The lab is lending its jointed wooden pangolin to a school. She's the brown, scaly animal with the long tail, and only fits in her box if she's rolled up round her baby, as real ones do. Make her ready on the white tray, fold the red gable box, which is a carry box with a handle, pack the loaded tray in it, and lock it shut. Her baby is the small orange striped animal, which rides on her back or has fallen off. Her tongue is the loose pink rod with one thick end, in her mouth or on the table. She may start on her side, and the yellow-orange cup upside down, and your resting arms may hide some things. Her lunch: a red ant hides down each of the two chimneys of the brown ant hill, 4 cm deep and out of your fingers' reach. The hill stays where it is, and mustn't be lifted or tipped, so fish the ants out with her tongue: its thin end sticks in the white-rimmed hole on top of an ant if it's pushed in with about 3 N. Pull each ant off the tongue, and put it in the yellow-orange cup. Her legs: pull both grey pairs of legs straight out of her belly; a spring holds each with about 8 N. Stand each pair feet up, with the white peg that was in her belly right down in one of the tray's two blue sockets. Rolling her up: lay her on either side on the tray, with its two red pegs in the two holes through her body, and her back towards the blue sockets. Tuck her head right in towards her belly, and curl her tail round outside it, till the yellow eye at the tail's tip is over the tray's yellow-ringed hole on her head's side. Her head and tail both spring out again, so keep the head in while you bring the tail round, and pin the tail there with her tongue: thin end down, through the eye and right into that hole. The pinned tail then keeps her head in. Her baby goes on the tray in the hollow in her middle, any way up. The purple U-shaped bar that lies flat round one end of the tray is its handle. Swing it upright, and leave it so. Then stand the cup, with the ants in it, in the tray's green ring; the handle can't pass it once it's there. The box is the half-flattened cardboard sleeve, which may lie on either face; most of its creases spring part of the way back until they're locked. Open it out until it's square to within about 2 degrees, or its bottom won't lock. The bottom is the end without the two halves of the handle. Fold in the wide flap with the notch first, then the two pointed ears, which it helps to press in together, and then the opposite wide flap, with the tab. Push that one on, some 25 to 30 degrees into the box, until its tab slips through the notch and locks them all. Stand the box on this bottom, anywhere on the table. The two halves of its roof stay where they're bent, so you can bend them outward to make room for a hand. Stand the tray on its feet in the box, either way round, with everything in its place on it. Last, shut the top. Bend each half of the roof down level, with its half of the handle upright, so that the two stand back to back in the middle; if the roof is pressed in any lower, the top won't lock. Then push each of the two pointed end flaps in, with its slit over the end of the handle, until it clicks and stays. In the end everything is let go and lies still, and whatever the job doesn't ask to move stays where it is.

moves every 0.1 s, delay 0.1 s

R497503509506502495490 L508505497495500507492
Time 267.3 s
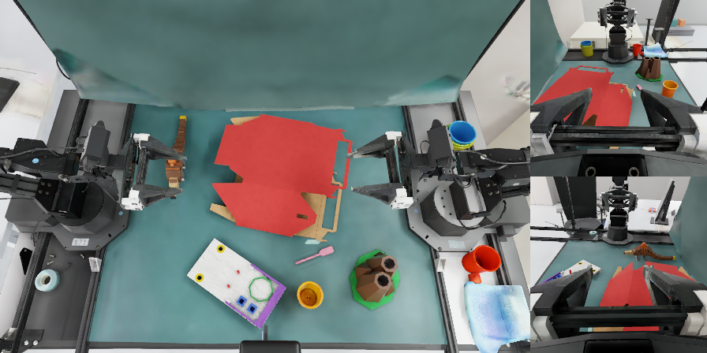C565 R544662330401510499499495600066 L460664328599514501501503400065

R495506519512505491490 L516510493491501513492
R492505526516506488485 L523510490488500517486
R490502530517507487490 L526508490486499517490
R489501531516505486485 L526508490487497518486
R490502531515504485489 L527507489488496518491
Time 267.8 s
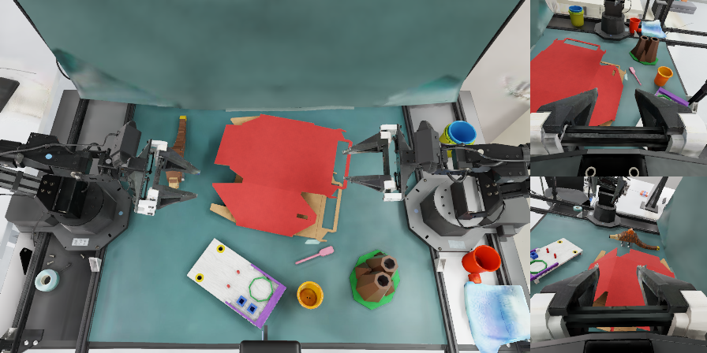C565 R542666337404526508501474597046 L467671325593536497502488401048

R490501532513503485483 L528507489490495517485
R490501532511502484488 L528507490492494517490
R489501532509501484483 L529508490493492517485
R489501532509500484489 L530507490493491516489
R490503532508498483485 L529508489494490516484
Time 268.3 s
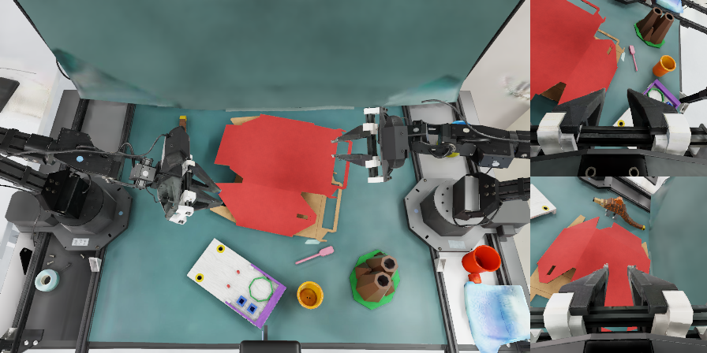C565 R539670349414548517491452587021 L478678320578562498518474405026

R490504533508496483490 L529509490495488516489
R490504534506494483487 L527510491496486514488
R489504533505493484493 L526512491498484514493
R489505533503491485500 L524513492500483512492
R489506533502489486500 L523514493501483511500
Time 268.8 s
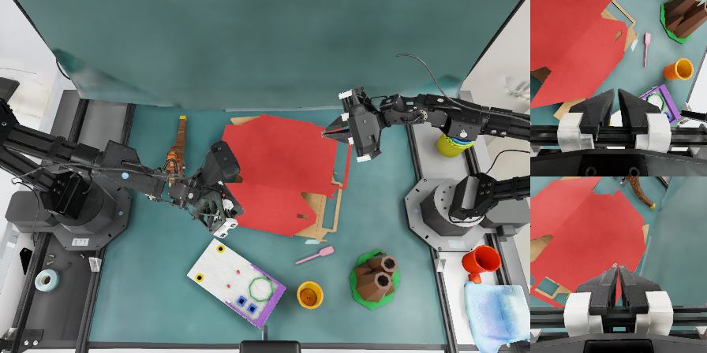C565 R534675362429569516466446577000 L489688316558581508545476414002

R489506534501487487500 L521515494503482510500
R490506534500486489500 L519514496504481509500
R489506533498484491500 L517515496506481507500
R490506533497483492500 L516516497507481506500
R489506532497482495500 L516516497508480504500
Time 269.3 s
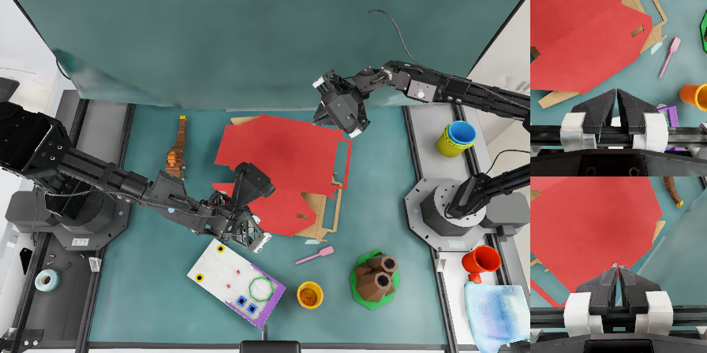C565 R530681375444583502436455563000 L496700313538589526571490430000

R489505531496481497500 L515515498509480503500
R490505530496481500500 L515515497510480501500
R491505528496481501500 L515513497511480499500
R490508527496483503500 L514513497512481497500
R489511525496486504500 L514510498512482496500
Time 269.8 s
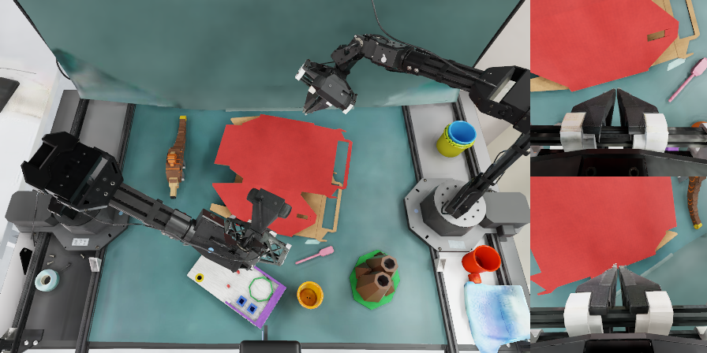C565 R525689386453586481416463540000 L501713311520585548589504455000

R492506517497492504500 L511502500508488496500
R492505514498497503500 L509496500506491496500
R492505511 L508492501504493495500
R492505510 L508492500504494495500
R494503509501502503500 L507491500503495495500
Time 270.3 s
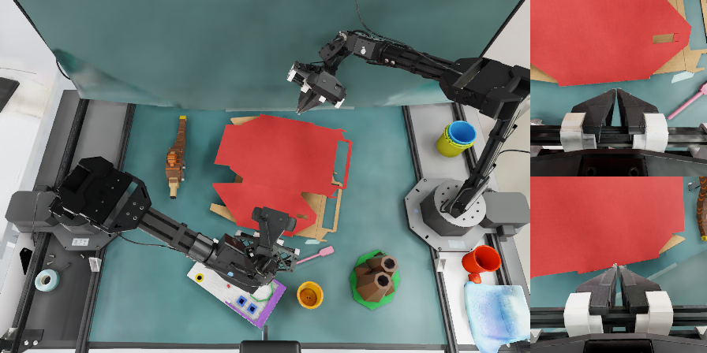C565 R522697392455585471412464531000 L504720311513579560595507471000

R495500510501502503500 L506489499503496495500
R495498508501502503500 L506488500502496495500
R496497507500502503500 L506487499502497495500
R496495508501502503500 L506487500502497495500
R497495508500502502500 L505487500502497496500
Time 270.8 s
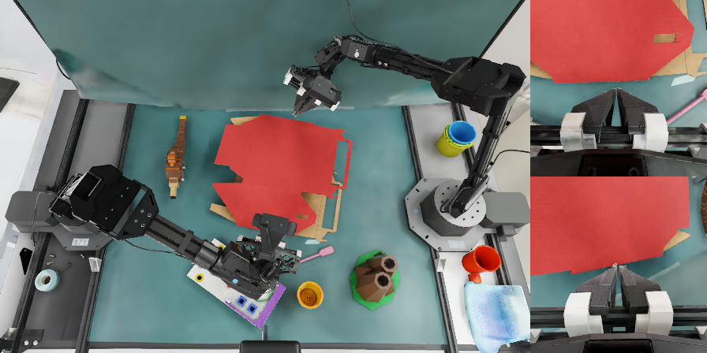C565 R520702394455585472412463531000 L505722310511576564597506476000

R496495508 L505487500501496496500
R497493507501501503500 L505486500501497496500
R498490506501501503500 L505485501501498496500
R498488505501502503500 L504484501500499496500
R499488505500502503500 L504484500500499496500
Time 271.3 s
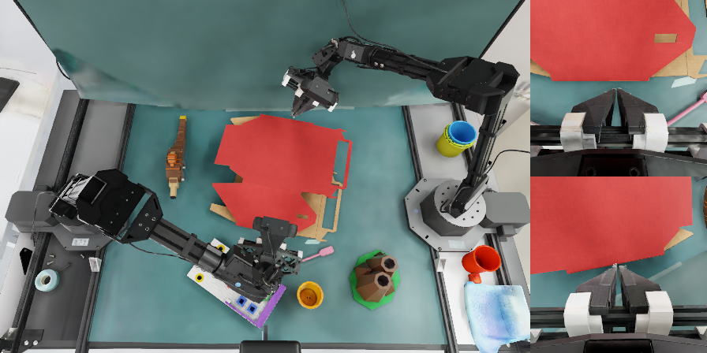C565 R519704395455585472412463531000 L505723310510575566598506479000

R499488504500502503500 L504484500500499496500
R499489505 L504483500500500496500
R499489505 L504483500500500496500
R500488505 L504484501500499497500
R500488505 L504483501500499497500
R500488505 L504484501499499496500
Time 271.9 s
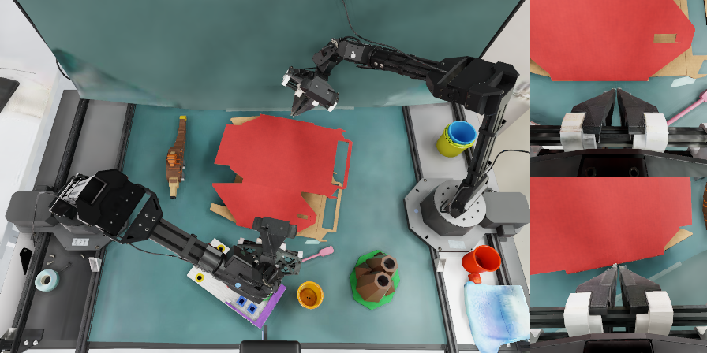C565 R519704395454584472412463531000 L505723310510574566598506479000

R500488505 L504484501499499496500
R499488504 L503485501500499497500
R499488504 L503484501500499497500
R499490503 L503484501500499497500
R499491502 L503485501500499497500
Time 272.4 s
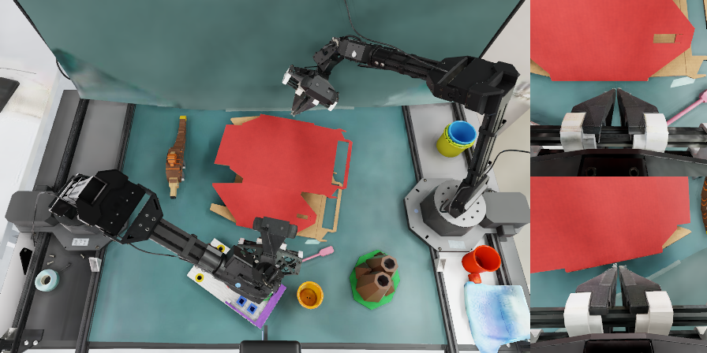C565 R519704395454584472413463533000 L505723310510575566598506479000

R500491502 L503485501499499497500
R500490502 L503485501499500497500
R499491501 L504484501500499496500
R499491501 L503484501500499496500
R500492502 L503483501500499497500
R500492502 L503484501500499497500
R499492501 L503484501500499497500
R499491501 L504484501500499496500
R499492501 L504484501499500496500
R499501500 L504492503500500497500
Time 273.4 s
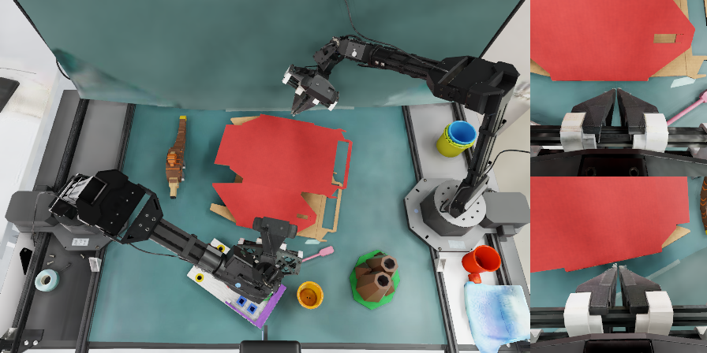C565 R519704395453584472413463533000 L505723310510575566598505479000

R499510500 L504501506500499497500
R499517498 L503506508
R501522496 L503506509
R502520495 L503501510
R502518495 L503497510
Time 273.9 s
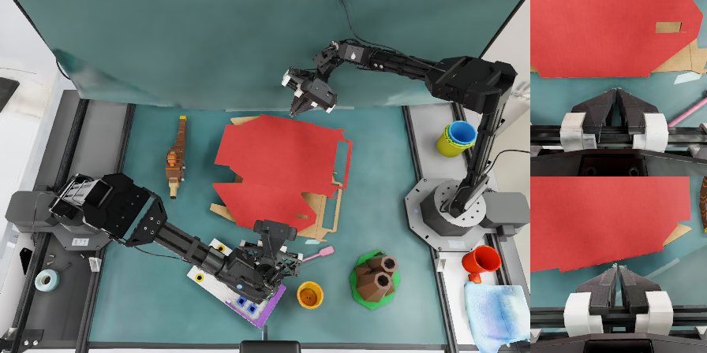C565 R518707396451583474414460532000 L506728310511575565597504478000

R502516494 L502498510
R502515494 L501501510
R502512494 L500500510
R502512494 L500501510
R502512494 L499504510
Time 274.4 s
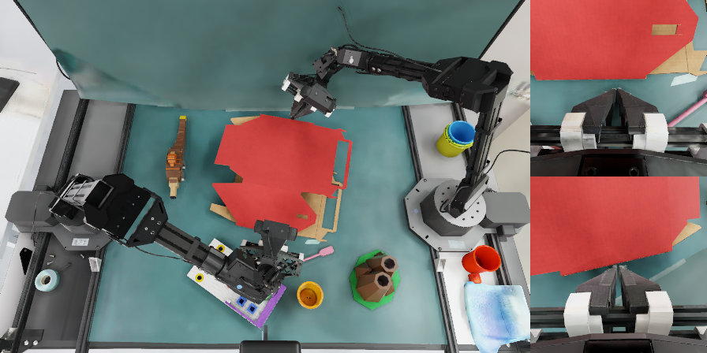C565 R518711396451583474414460532000 L507728311513574566597503477000

R502514494 L499506510
R502513494 L499507510
R502510494 L498506511
R502507494 L498506510
R502506494 L497506510
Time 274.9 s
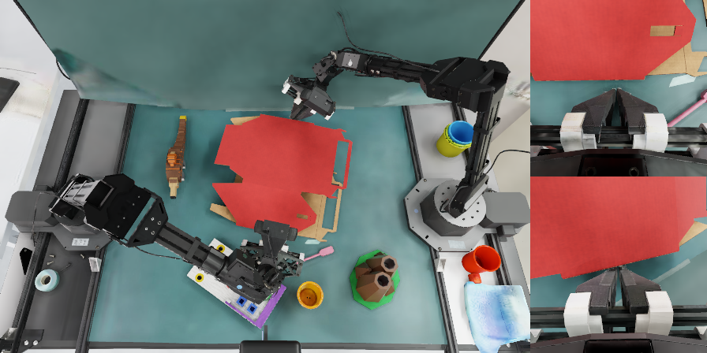C565 R519714396451583474414460533000 L508728311514573566597502477000

R502506494 L497506510
R502506494 L497506510
R501504495 L498506510
R501503496 L498505510
R500503496 L498505510
R500503496 L498505510
R500503496 L498505510
R500503496 L498505510
R500503496 L498505510
R500502496 L498505510
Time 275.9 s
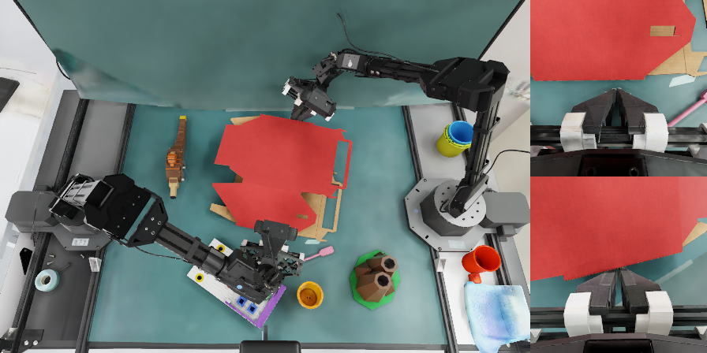C565 R519714395451583474414460533000 L508728311514573566597502477000

R501502497 L497506510
R500500498 L498506510
L498505510
L497506510
L498505510
L498505510
R498500495 L498503513
R496500490 L498501516
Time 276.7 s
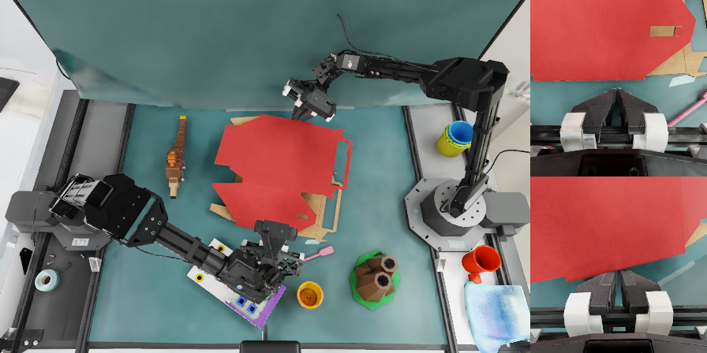C565 R519715395452583473414461533000 L508728311514573566597502477000

R496493487 L499502515
R495484486 L499502515499497501500
R496479491 L499502520499497501500
R498477497 L500502525499497501500
R500479503 L502501532499496501500
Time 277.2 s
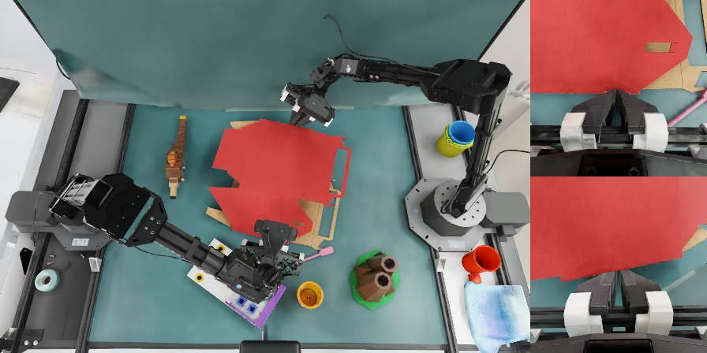C565 R518714390453584471413463533000 L508728311515574566597502476000

R500479505503500501500 L503500539499496501500
R499478508503500502500 L503498545500495501500
R499478509502501502500 L503497551500494501500
R499479511502501502500 L502497551501493501500
R499480512502501502500 L500498549501492501500
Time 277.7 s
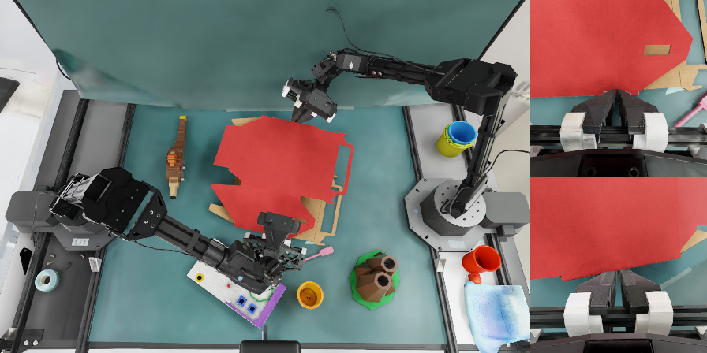C565 R519710391454584472413463533000 L510728315518575564596501472000

R498483509502500502500 L499498547501492501500
R497485504 L499498546500493501500
R497486505 L498499546500493502500
R497486506 L498498547501492502500
R500500500500500500500 L500500500500500500500
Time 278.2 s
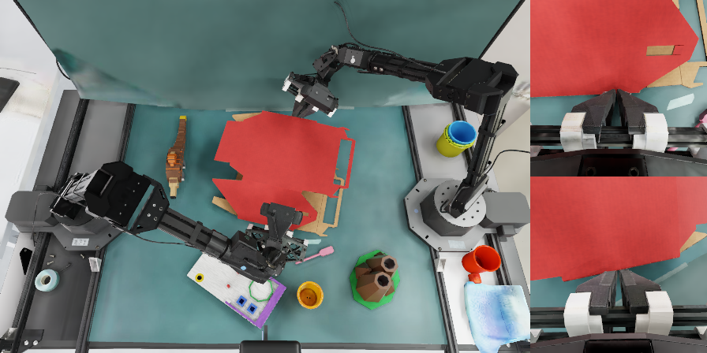C565 R520708393454584472413463532000 L511728319518574564596502471000

R500500500 L500500500500500500500
hold
hold
hold
hold
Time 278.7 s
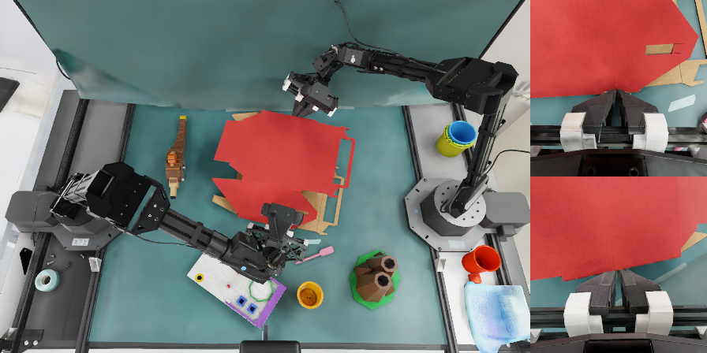C565 R520708394454584472413463532000 L511728320518573565596503471000

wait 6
R500498496500501501500 L498497504498497500500
R500496492501502502500 L497496508498495500500
R500496494 L497495511498493500500
R499495495 L496493515498492500500
R498494499 L497493519498493500500
R499492501 L499492523499494499500
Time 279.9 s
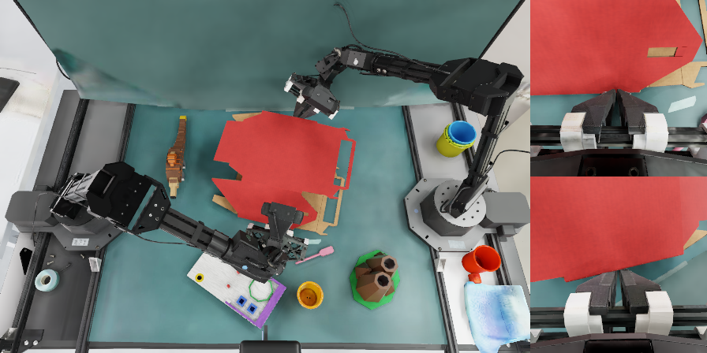C565 R520708393452584474414462535000 L511728320516574565596502473000

R499491502 L499492527499494499500
R498492502 L500491530499494500500
R498491505 L501491533500495500500
R499489507 L502491537500495499500
R499489507 L502490538500494499500
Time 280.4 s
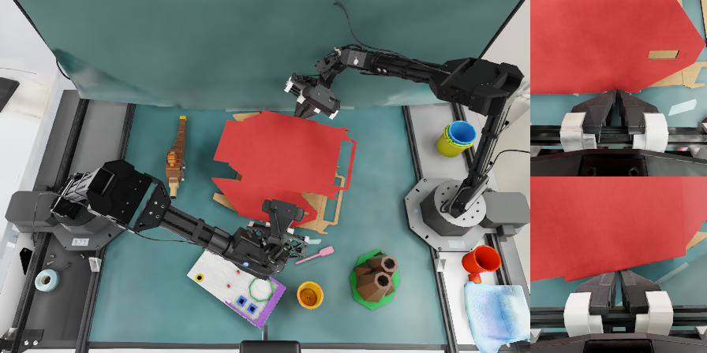C565 R521707392453584472414463534000 L512728321516575564596502473000

R499492507 L501490538501494499500
R499491508 L500490536501495499500
R499492510 L501490533501495499500
R500492510 L501490530500495499500
R500493510 L501490530500495499500
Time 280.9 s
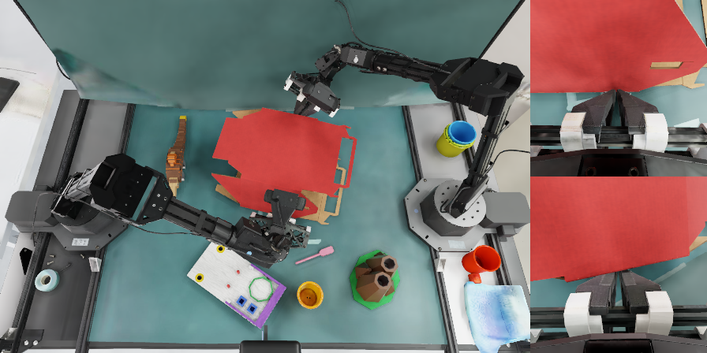C565 R520706393453584472414463534000 L513728327515575564597502474000

R500494509 L500491528500496499500
R500495508 L500490529501496499500
R500495507 L500490525501496499500
R500495507 L499490523500496499500
R500497505 L498491520500496499500
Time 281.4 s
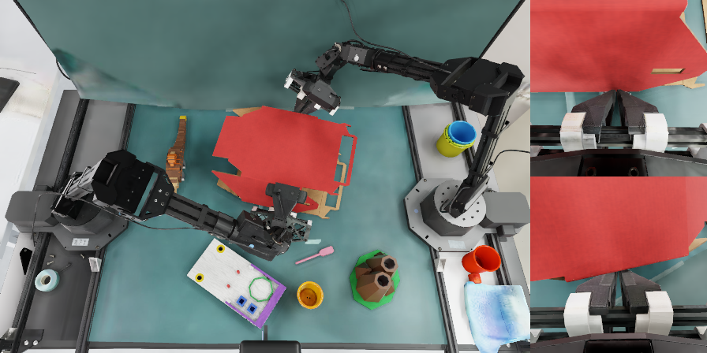C565 R520705393453584473414462534000 L513728331515575564597503474000

R500497505 L498490518500496499500
R500497505 L499490519500496499500
R500497505 L499490519500496499500
R500497505 L498490518500496499500
R500497505 L499489519500496499500
R500497505 L498490518500496499500
R500497505 L498491519500495499500
R500497505 L498490518500495499500
R500497504 L498490518500495499500
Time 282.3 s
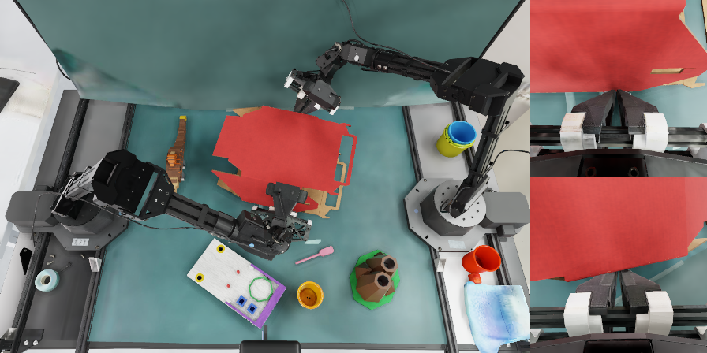C565 R520705394453584473414462534000 L513728331515575564596503474000

R500498503 L498491519500495499500
R500498502 L499491519500495499500
R501499502 L499491518500496499500
R501499502 L499491518500495498500
L499490518500496498500
L498491518500496499500
L499490517500496499500
L499490517500496499500
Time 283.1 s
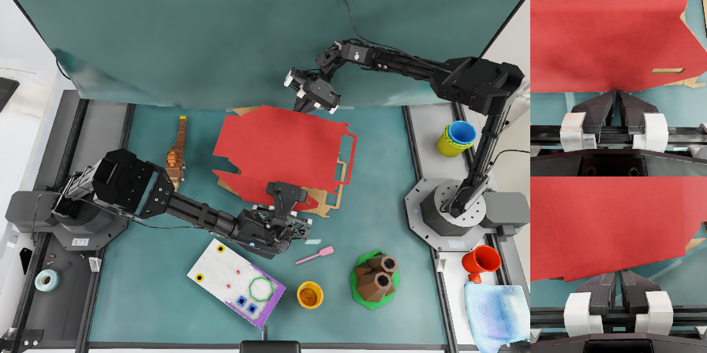C565 R520705394452584473414462533000 L513728332515575564597503474000

L498490517500496499500
L498490517500496499500
L498490517500496499500
L498490516500496499500
L498490516500496498500
L498491516500496499500
L499490516500496498500
L499490516500496498500
L498490516500496499500
L498490516500496499500
L498490516500496498500
L498490516500496499500
L499490516500496498500
L498491515500496499500
L498490516500496499500
L499490518500496499500
L499489519500496498500
L499489521500496499500
L500489523500495499500
L500489523500495499500
L500488524500495498500
L501488525500496498500
L501488526501496498500
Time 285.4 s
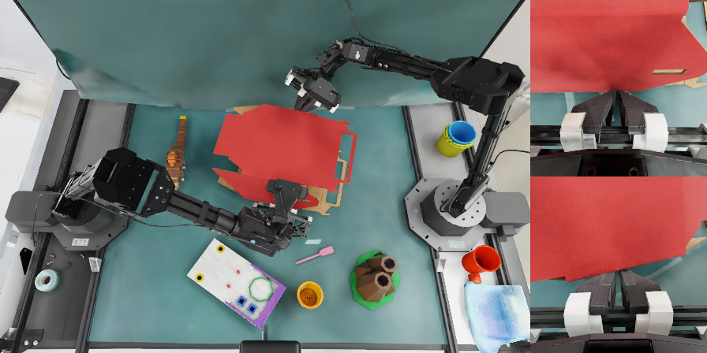C565 R521705395452584474414461534000 L514728333514576564597503474000

L500488523501496498500
L499488520501496499500
L499487517501496499500
L500488516500497498500
L500488516500497498500
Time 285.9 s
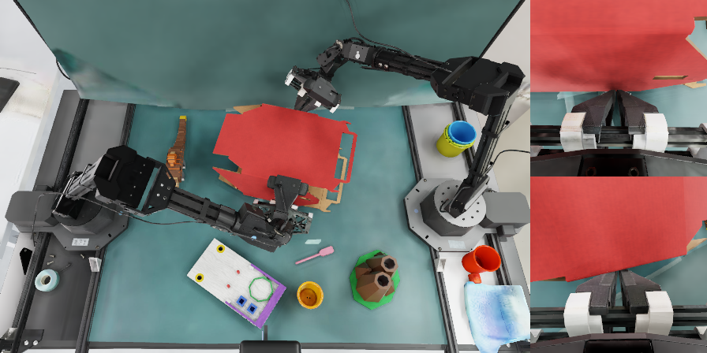C565 R520705395452584474414461534000 L514728335514575564597503475000

L499488516500496498500
R499501498 L499487516500496498500
L499488516500496499500
L499487516500496498500
L500487516500496498500
L500488516500496498500
L499488516500496498500
L499488516500496498500
L499488516500496498500
L499487516500496498500
R499501498 L499488516500496498500
L499488516500496498500
L499488516500496498500
L499488516500496498500
L499488516500496498500
L499487516500496498500
L500500500500500500500
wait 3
L500499502
hold
L500499502
L500499502
L500498502
L500499502
L500499502
hold
R500500498 L500499502
R500500497 L500499502
R499500494 L500499502
R499500493
R499499493
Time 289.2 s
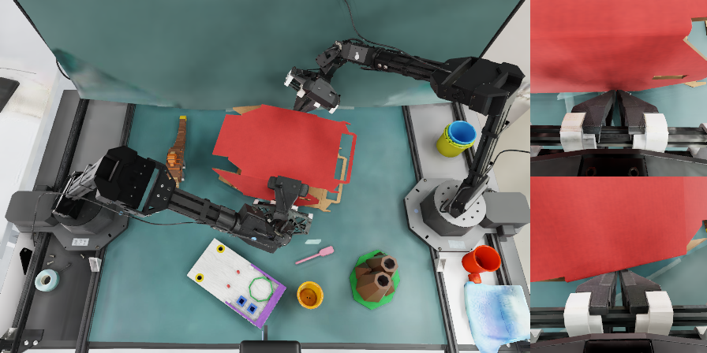C565 R520705394452584474414461534000 L514728335514575565596504474000

R500499495 L500499502
R501499497
R501499497
R501499497 L500499502
R501499497 L500499502
R501499498
R501499497 L500499502
R501500498
R500499498 L500499502
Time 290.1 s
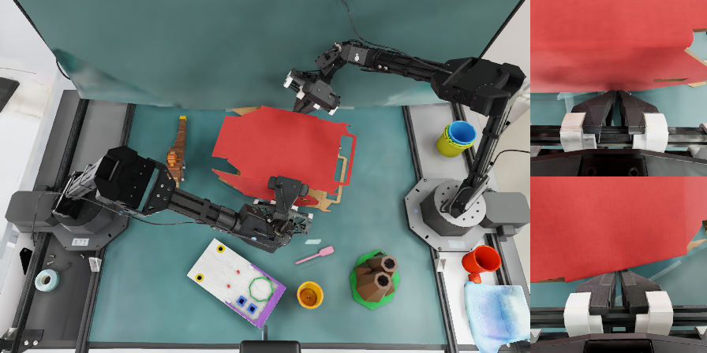C565 R520705393452584474414461534000 L514728335514575565596504474000

hold
L500499502
L500499502
L500499502
R501500498 L500499502
L500499502
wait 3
R501495505 L499494495
R501490508 L497488490
R501476509 L496484486
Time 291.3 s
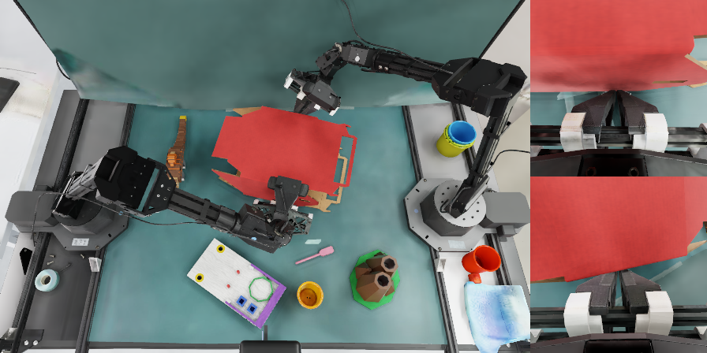C565 R520704393452584473414462534000 L514728335514575565596504474000

R501464510 L496478482
R502456510 L496463477
R502453509 L497447475499500497500
R502454509 L499431474499500495500
R501454509 L501422478499499494500
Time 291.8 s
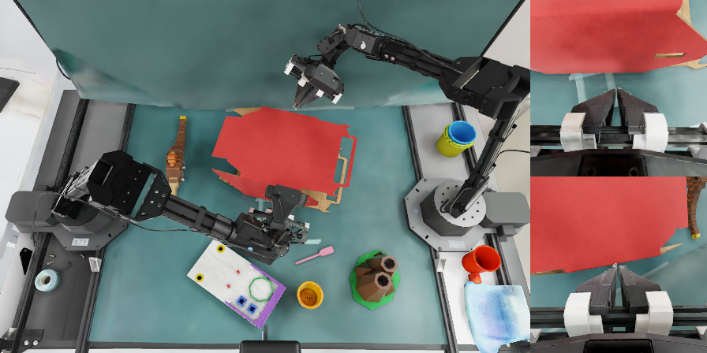C565 R520690393453584472414463534000 L510724328510576565596509474000

R501454508 L497429479498501496514
R501453508 L493437479497503498506
R502468507 L493451481495509502505
R501482507 L494460484494513505500
R501493508 L494467488493515507506
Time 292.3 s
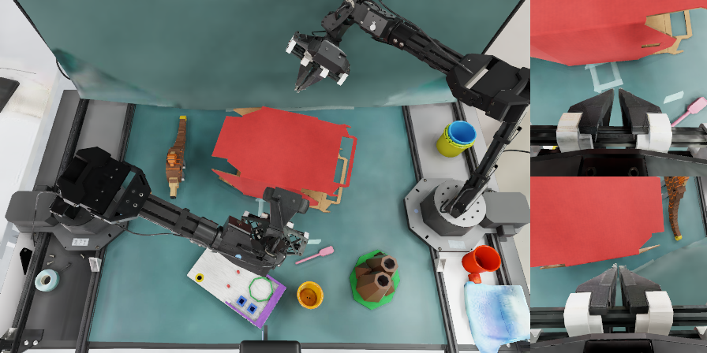C565 R520675393453584472414463534000 L507707318511578562593514466005

R500495508 L492470490493516507505
R501496508 L491473490493517507507
R501496507 L489476489494517508505
R501496508 L489477489494517507507
R501496508 L489478488494517507505
